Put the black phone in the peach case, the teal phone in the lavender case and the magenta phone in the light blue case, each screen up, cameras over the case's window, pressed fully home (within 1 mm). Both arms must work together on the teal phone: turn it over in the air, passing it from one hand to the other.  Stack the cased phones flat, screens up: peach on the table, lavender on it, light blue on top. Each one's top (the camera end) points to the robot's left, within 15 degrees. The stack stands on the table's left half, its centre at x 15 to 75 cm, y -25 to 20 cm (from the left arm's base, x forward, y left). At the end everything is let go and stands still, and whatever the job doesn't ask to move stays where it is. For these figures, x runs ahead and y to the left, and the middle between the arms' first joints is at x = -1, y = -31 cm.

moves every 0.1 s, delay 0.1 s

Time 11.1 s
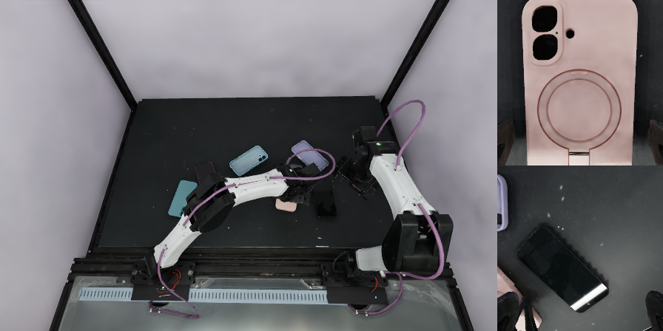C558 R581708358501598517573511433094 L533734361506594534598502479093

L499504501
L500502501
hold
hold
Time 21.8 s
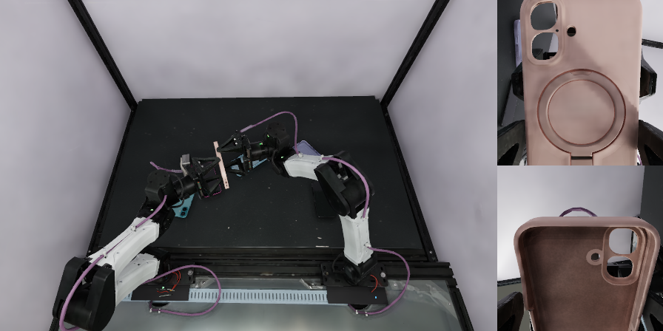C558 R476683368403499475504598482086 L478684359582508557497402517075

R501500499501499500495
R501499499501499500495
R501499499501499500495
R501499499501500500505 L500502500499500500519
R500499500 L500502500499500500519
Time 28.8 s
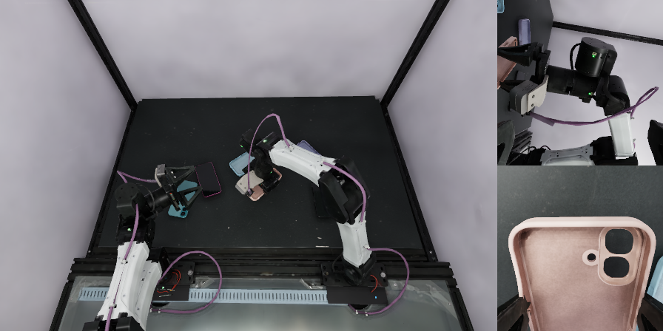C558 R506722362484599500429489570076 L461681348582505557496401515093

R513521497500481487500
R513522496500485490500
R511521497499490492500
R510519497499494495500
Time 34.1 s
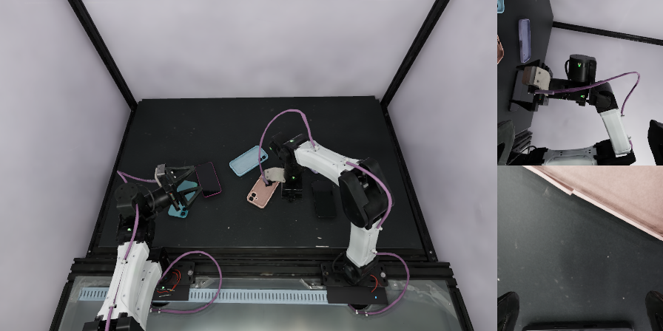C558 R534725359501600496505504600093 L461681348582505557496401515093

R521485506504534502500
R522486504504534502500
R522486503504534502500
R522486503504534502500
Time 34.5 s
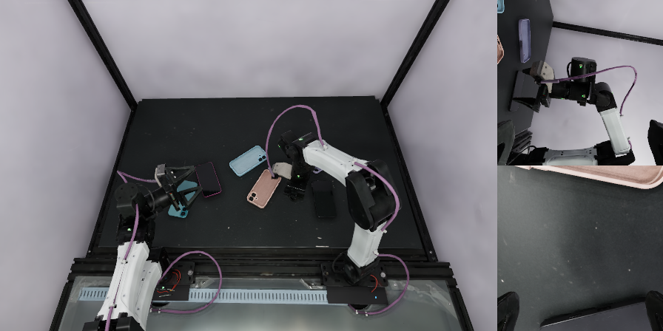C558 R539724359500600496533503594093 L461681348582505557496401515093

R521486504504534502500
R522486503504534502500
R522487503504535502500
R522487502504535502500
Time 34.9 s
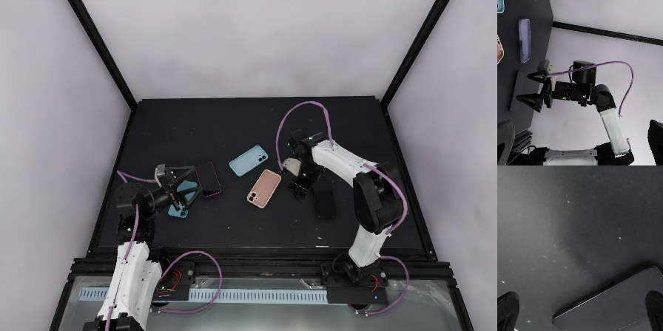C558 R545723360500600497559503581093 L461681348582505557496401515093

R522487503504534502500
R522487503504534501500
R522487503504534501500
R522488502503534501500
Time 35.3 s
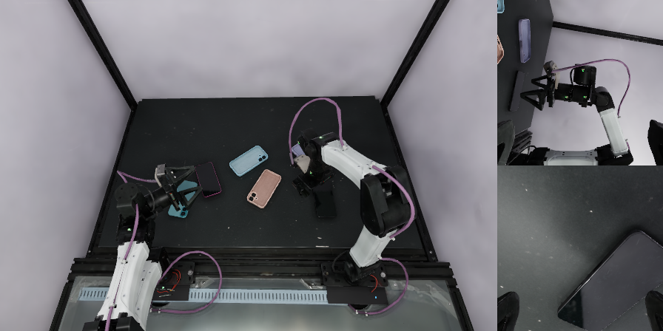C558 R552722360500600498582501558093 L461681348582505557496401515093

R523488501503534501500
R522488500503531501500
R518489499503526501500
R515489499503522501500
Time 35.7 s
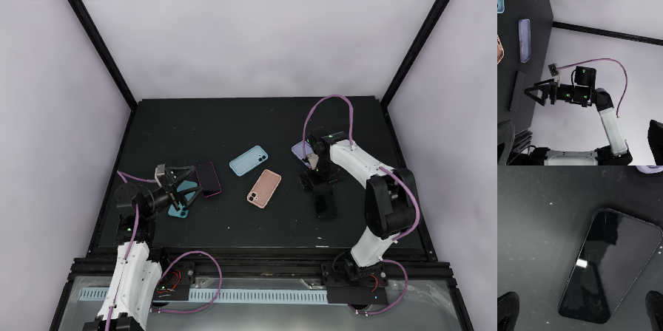C558 R558721361500600499594501533093 L461681348582505557496401515093

R513489500503520501500
R513490500502519501500
R513490500502519500500
R512490499502517500500
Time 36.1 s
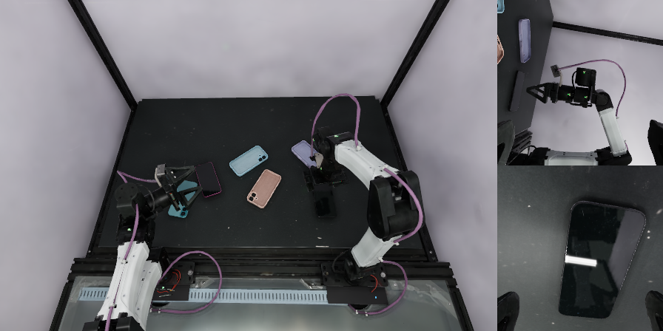C558 R561720361500600499598501518093 L461681348582505557496401515093

R512490499502516500500
R510490499503513501500
R508490500503510501500
R506490500503507501500
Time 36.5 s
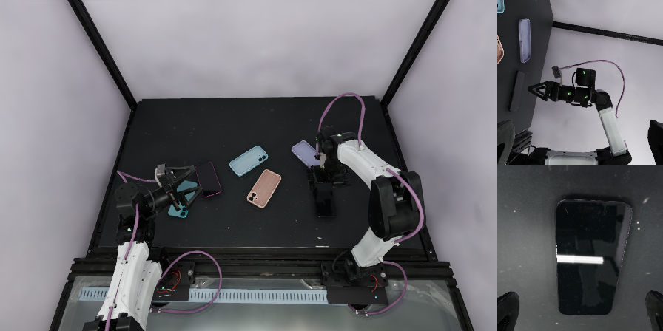C558 R563720361500600499600500508093 L461681348582505557496401515093

R504490501503505501500
R504491501503505501500
R504491501503505501500
R503491500503504500500
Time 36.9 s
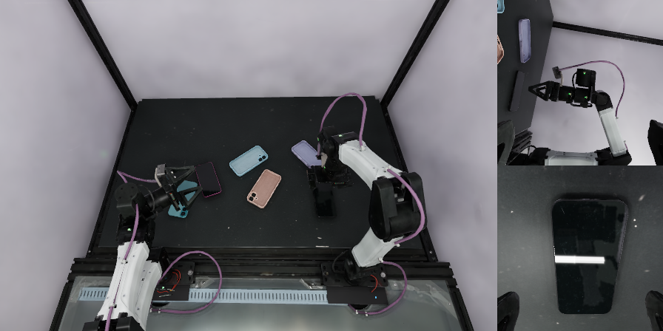C558 R564719361500600500600500505093 L461681348582505557496401515093

R502494500
R500498499
hold
hold
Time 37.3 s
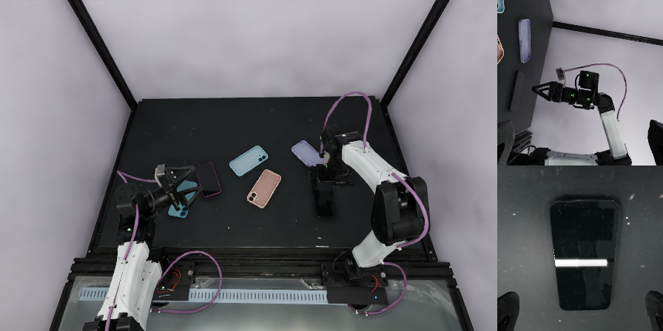C558 R564717361499600502600501502093 L461681348582505557496401515093

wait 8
R501505501
R501510501499499501500
R501522502
R500529504499499502500
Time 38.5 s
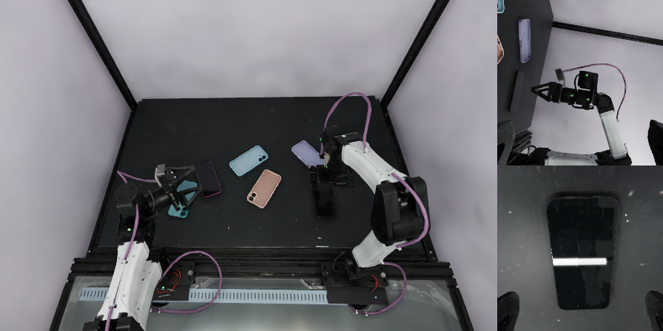C558 R565718361500600501600500502093 L461681348582505557496401515093

R500527507
R499525509501498503500
R499520510502498503500
R498519509502498504500
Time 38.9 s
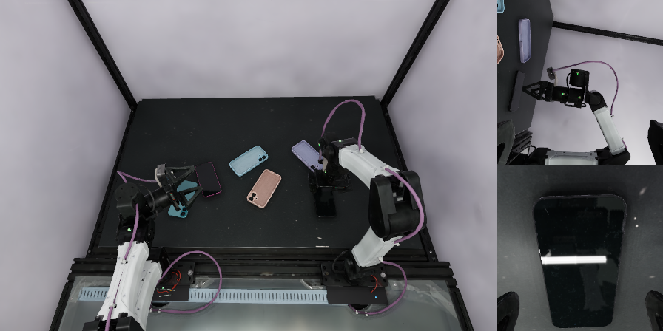C558 R565726360500600499600500502093 L461681348582505557496401515093

R498518507501499503500
R498515507501499503500
R498513506501499503500
R498512506501499503500
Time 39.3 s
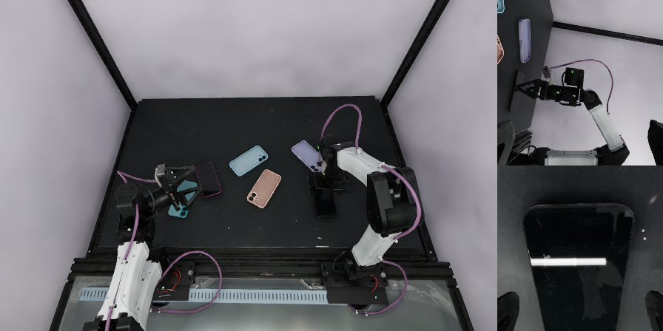C558 R566730361500600499600500502093 L461681348582505557496401515093

R498512505501499503500
R498512504501499503500
R498510504501499503500
R498507504501499503500
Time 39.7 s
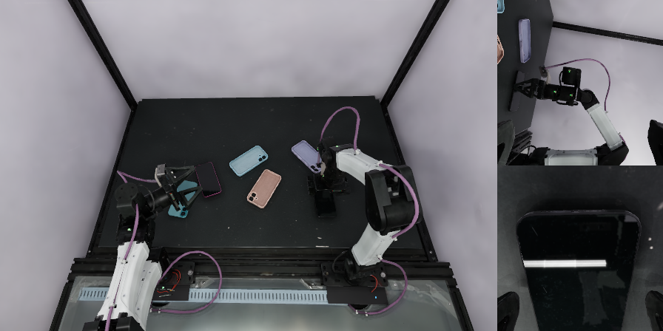C558 R566733361500600499600500503093 L461681348582505557496401515093

R498505504501499503500
R498504504500499503500
R498504503
R498503502
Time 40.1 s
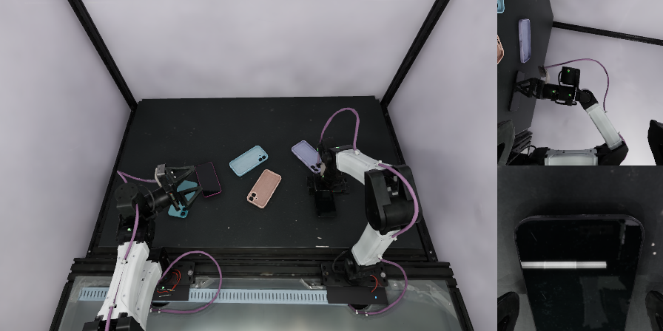C558 R566734361500600500600500503093 L461681348582505557496401515093

R498501502
R498499502
R499499501
hold
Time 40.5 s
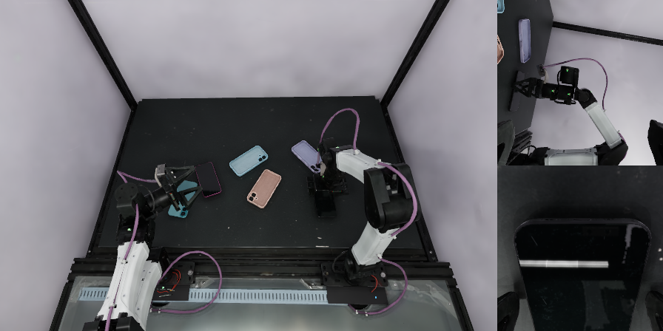C558 R565735362498600499600502504093 L461681348582505557496401515093

hold
hold
R500499501501501500460
R500499501501501500460
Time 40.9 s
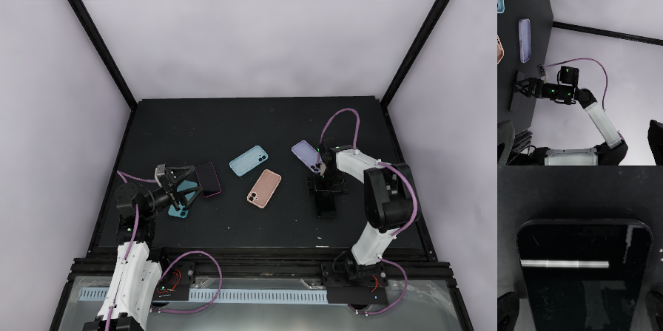C558 R565735362497600499600503504086 L461681348582505557496401515093

R500499501501501500460
R501499500500501500460
R501499500500500500460
R500499500500500500460
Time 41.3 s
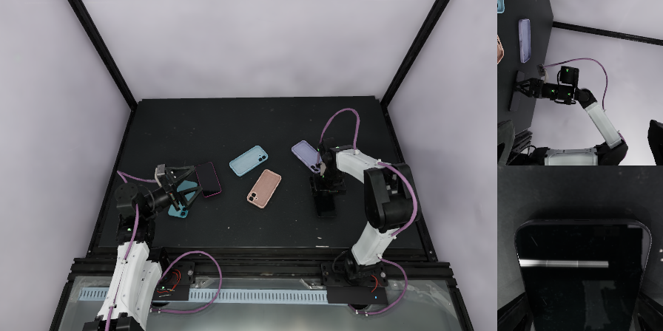C558 R565735362497600499600503504071 L461681348582505557496401515093

R500494501
R500490501
R498476502501501500490
R496462502
R482450511501506500490
R468444517502511499490
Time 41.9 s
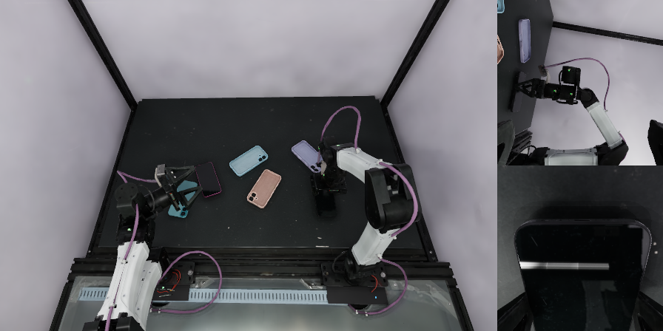C558 R565732362497600498600503503071 L461681348582505557496401515093

R457457517501514499490
R452475510498516499490
R456494504494518498490
R458502501493519498490
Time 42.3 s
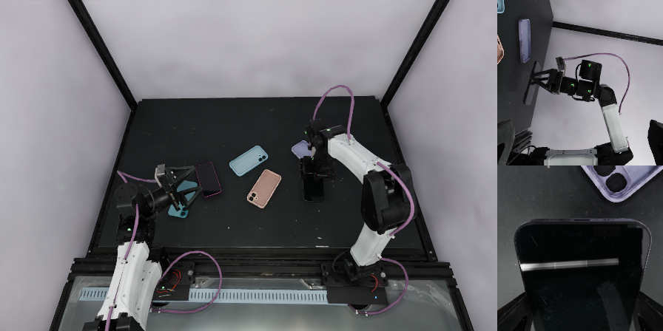C558 R552719370496600504600504494071 L461681348582505557496401515093

R456499504496519498490
R453495505499519499490
R465494504500515499490
R465496501500515499490
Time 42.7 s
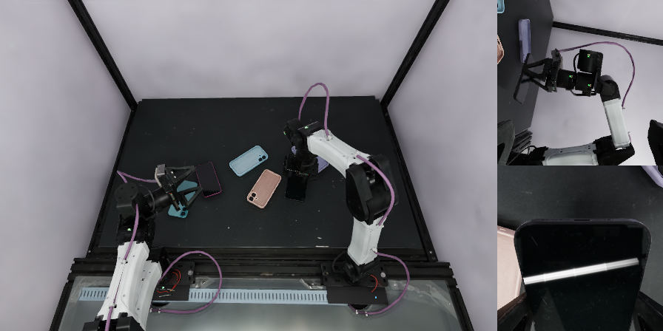C558 R539720372497600501598503479071 L461681348582505557496401515093

R464499498499516499490
R456499498499517499490
R462499498499513499490
R465499496499512499490
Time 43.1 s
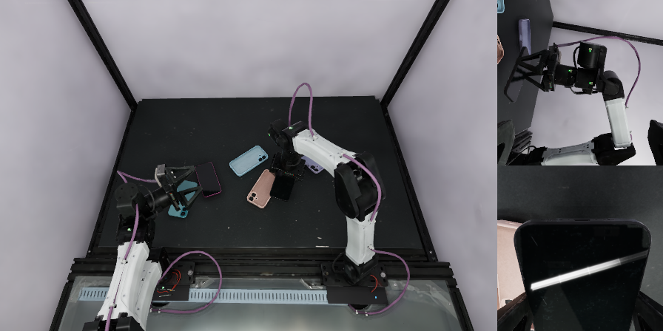C558 R528721372497600501594503467071 L461681348582505557496401515093

R471498495499512499490
R473498495499512499490
R474498494500510499490
R476498493500508499490
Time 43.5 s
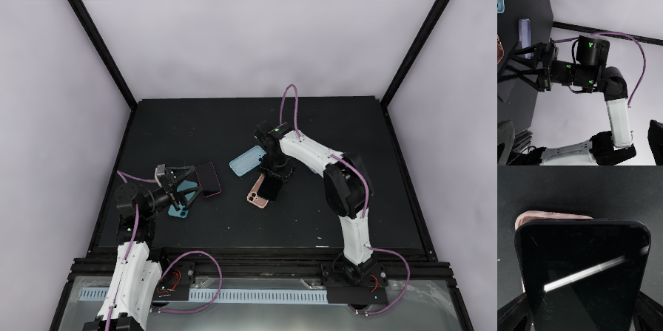C558 R520722372498600501591503458071 L461681348582505557496401515093

R481498494499507499490
R485498496500506499490
R489500497500505499490
R491502496500503499490
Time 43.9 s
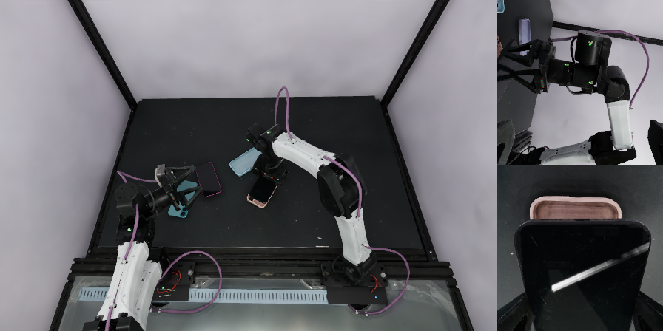C558 R515722371498600501589503454071 L461681348582505557496401515093

R491504497
R491506498500502499490
R491506498
R492504499
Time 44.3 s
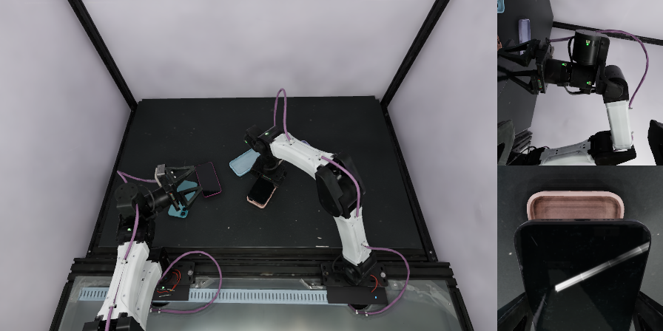C558 R514723370498600501587502451071 L461681348582505557496401515093

R493501499
R494500499
R494500498
R494500498
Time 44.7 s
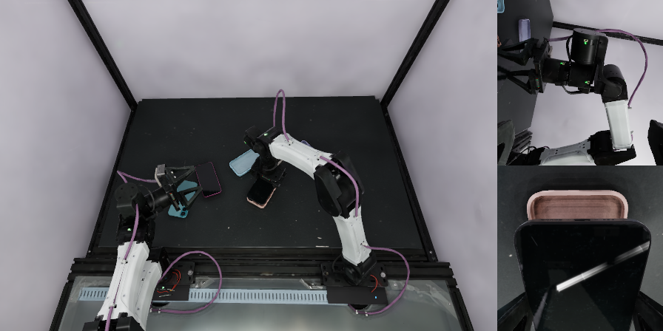C558 R513724370498600501587502450071 L461681348582505557496401515093

R495500499
R497499500
R499498502
R500497503
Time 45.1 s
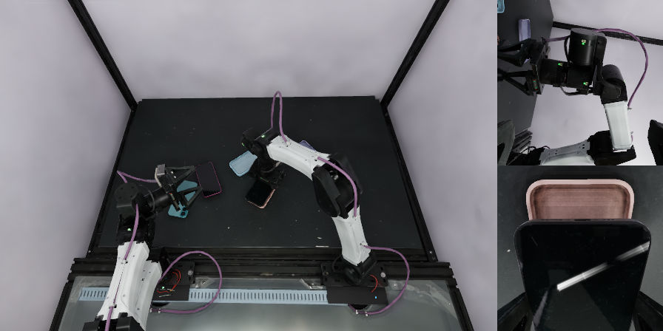C558 R512725369499600500587501450071 L461681348582505557496401515093

R500497503
R501498502
hold
R502501500
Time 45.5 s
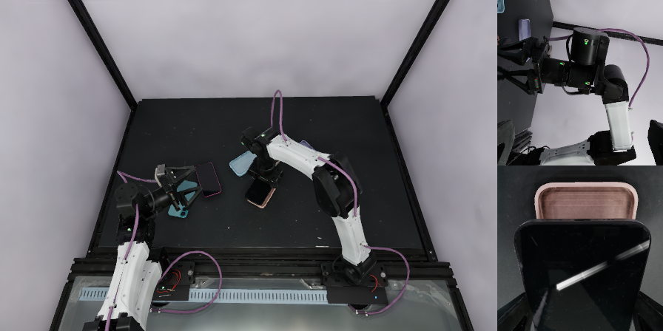C558 R511724370498600501587502450071 L461681348582505557496401515093

R502501499
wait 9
R502503501
R503506503
R505510505
R505513506
R506516508499500499490
R506516509
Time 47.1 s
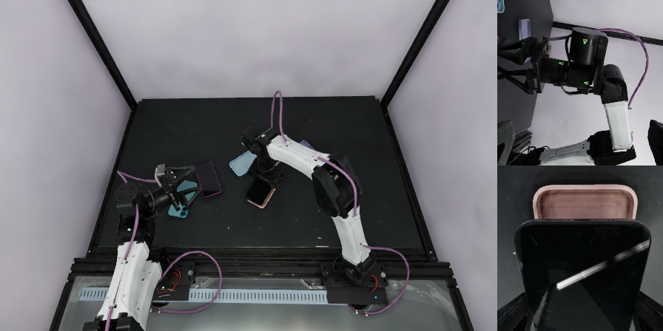C558 R512725370499600501587502450071 L461681348582505557496401515093

R505515508
R503513506
R502512505
R502512504
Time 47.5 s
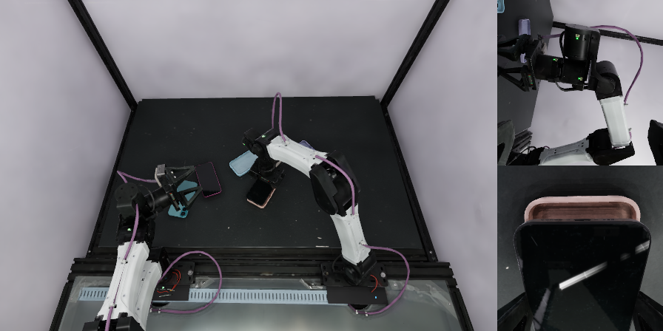C558 R513729371499600500586501449071 L461681348582505557496401515093

R503512504
R503510504
R503508503
R503506504
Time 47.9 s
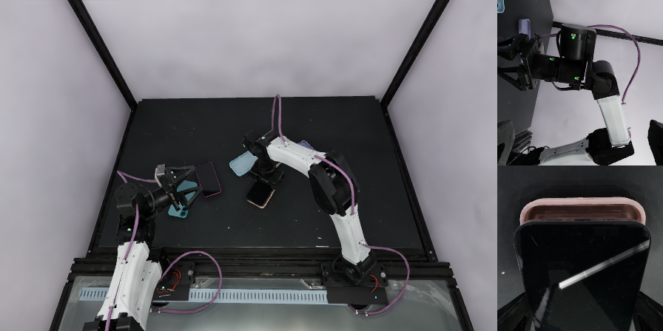C558 R513730371499600501586501449071 L461681348582505557496401515093

R503505503
R503505503
R503505503
R503505503
R502504502
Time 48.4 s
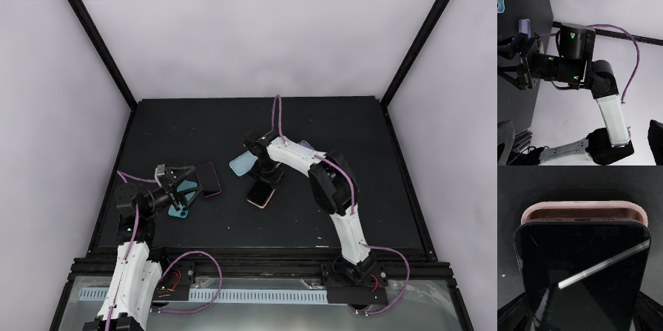C558 R513731372499600501586501450071 L461681348582505557496401515093

R501502501
hold
hold
hold
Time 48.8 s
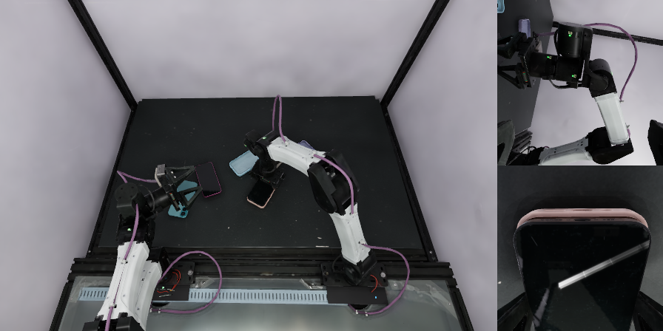C558 R514732372499600501587501450071 L461681348582505557496401515093

R499499499500500500516
R499499499500500500516
R500499500500500500515
hold
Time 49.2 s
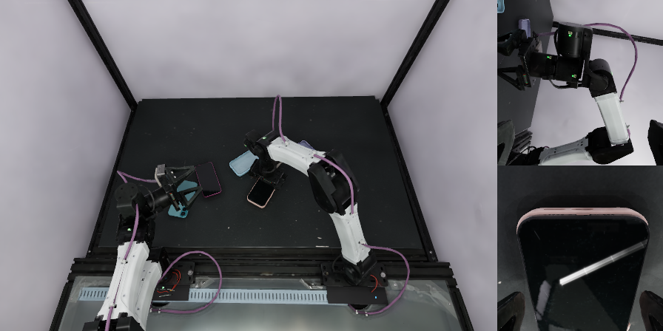C558 R514732372499600501587501450085 L461681348582505557496401515093

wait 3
R500492500
R500485500
R500481500
R498477501
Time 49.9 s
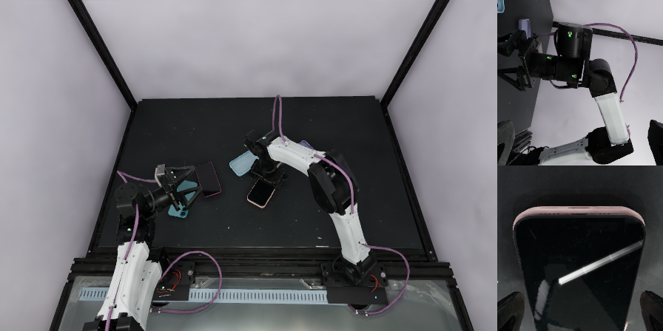C558 R514731372500600500587500450086 L461681348582505557496401515093

R496481498
R496486495
R496489494
R495490493502500501460
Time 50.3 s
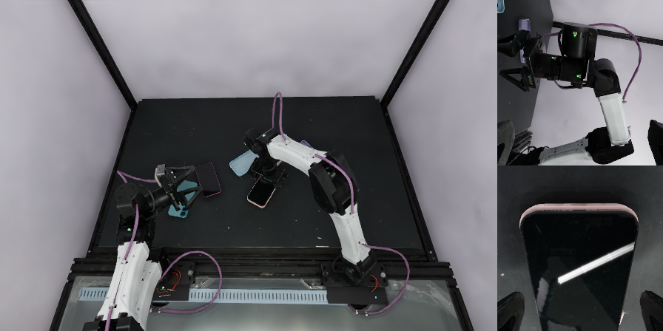C558 R514729372500600499587499450086 L461681348582505557496401515093

R494490491502500501460
R493491488502500501460
R493490490502501501481
R494489494503502501487
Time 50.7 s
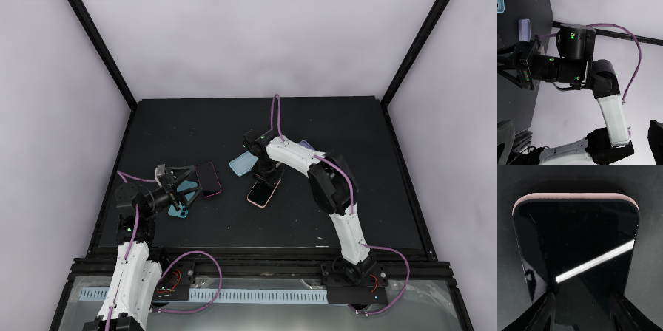C558 R513730370501600498587498451037 L461681348582505557496401515093

R495488498503502502500
R496488499503502502500
R496488499503501502500
R496488499503501502500
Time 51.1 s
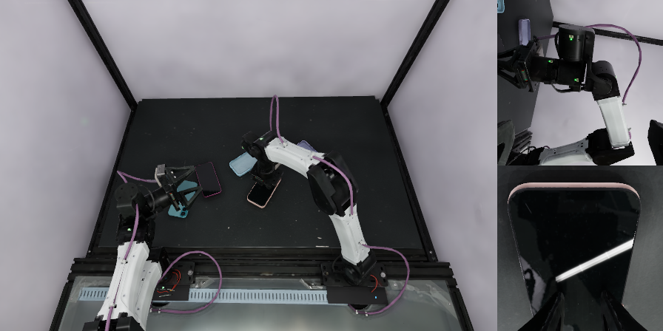C558 R513730369502600498587498451029 L461681348582505557496401515093

R496489499503501502500
R497493499
R499498499
R501502500
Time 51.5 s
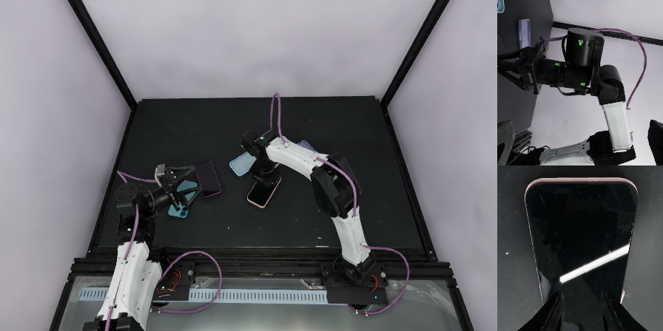C558 R512727369499600501587501450029 L461681348582505557496401515093

R501503500
R501503500
R501502501
R501502501
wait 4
R499506500
R498513499
R498518499
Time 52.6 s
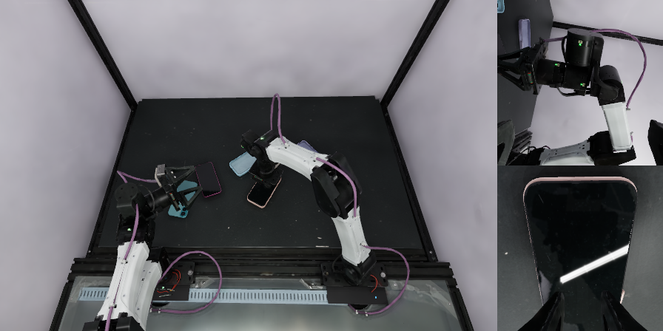C558 R512727369499600501587501450029 L461681348582505557496401515093

R500522499
R500523499
R499523500
R502529497497499497500
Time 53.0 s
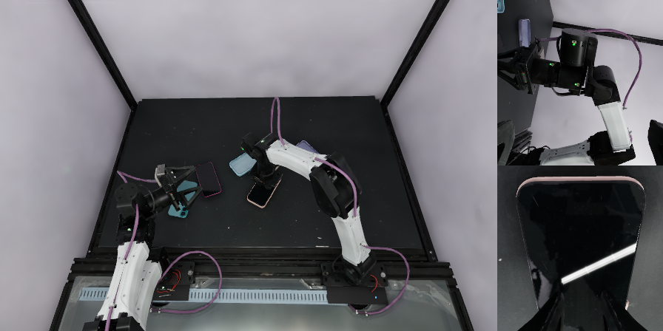C558 R512730369499600502587502450029 L461681348582505557496401515093

R505533493495499495500
R507537491494499494500
R508539490493500494500
R510543488492499493500
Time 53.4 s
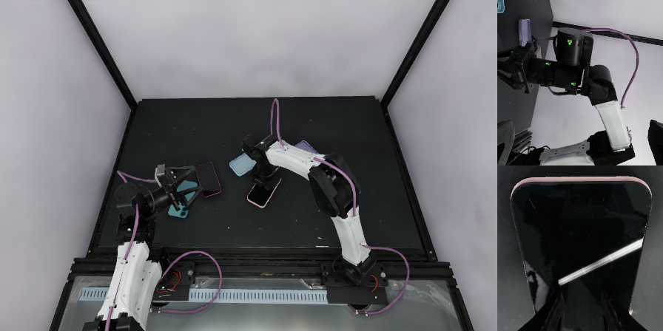C558 R512732369499600502587502450029 L461681348582505557496401515093

R511547486492499492500
R513550485491499491500
R514551483490499491500
R515551482490500490500
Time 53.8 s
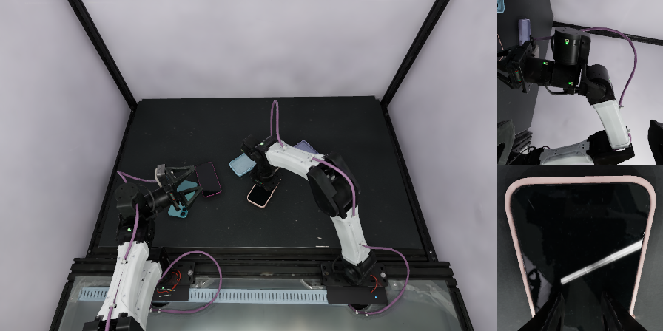C558 R512733369499600502587502450029 L461681348582505557496401515093

R516553480489500490500
R517554480488500489500
R517553480488500490500
R517552480488500490500
R517551480488500490500
R517550480488500490500
R517550480488500490500
R517550480488500490500
R517549480488500490500
R516548480488500490500
R500500500500500500500
hold
R500501499
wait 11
R500492500 L501501500500501502500
R500483500 L503502501500502503500
R500479500 L509506503501505508500
R500475501 L514507506502507512500
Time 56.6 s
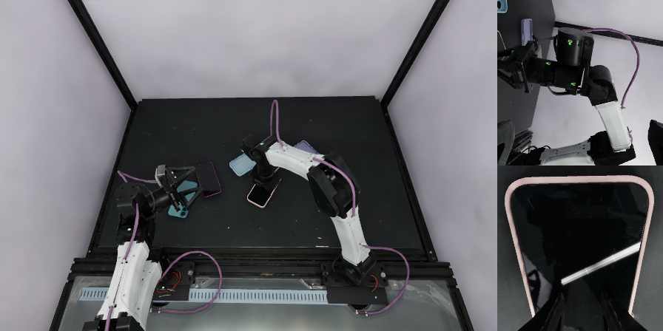C558 R512732369499600502587502450029 L461682348582507557497401517093

R512470503501504501500 L520507508504510517500
R525465505502508501500 L522509509505511520500
R525467505503508502500 L515508506505508517500
R536469507504511502540 L514510505505508517500
